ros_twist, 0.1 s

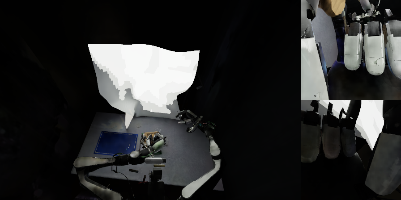R 529 -229 269, -21 91 35, -98 -22 1, 40, tips 43 105 70, 46 39 77, 26 76 6, 41 75 -7, 54 72 -21. L 384 -20 292, 57 5 -82, 14 -99 3, 18, tips 44 -93 68, 44 -48 68, 25 -71 7, 30 -78 -18, 50 -69 -22. Camera -42 23 1209, 64 -3 -77, -3 -100 1

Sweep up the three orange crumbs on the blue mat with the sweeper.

right_twist: {linear: {x: 0.000, y: 0.000, z: 0.000}, angular: {x: 0.00, y: 0.00, z: 0.00}}
right_gripper: {position: 0.045}
right_thumb: {thumb_x: 0.000, thumb_y: 0.000, thumb_z: 0.000}
right_index: {index_x: 0.000, index_y: 0.000, index_z: 0.000}
right_middle: {middle_x: 0.000, middle_y: 0.000, middle_z: 0.000}
right_ring: {ring_x: 0.000, ring_y: 0.000, ring_z: 0.000}
right_little: {little_x: 0.000, little_y: 0.000, little_z: 0.000}
left_twist: {linear: {x: -0.104, y: -0.015, z: -0.043}, angular: {x: 0.03, y: -0.60, z: -0.02}}
left_gripper: {position: 0.000}
left_thumb: {thumb_x: 0.000, thumb_y: 0.000, thumb_z: 0.000}
left_index: {index_x: 0.000, index_y: 0.000, index_z: 0.000}
left_middle: {middle_x: 0.000, middle_y: 0.000, middle_z: 0.000}
left_ring: {ring_x: 0.000, ring_y: 0.000, ring_z: 0.000}
left_little: {little_x: 0.000, little_y: 0.000, little_z: 0.000}
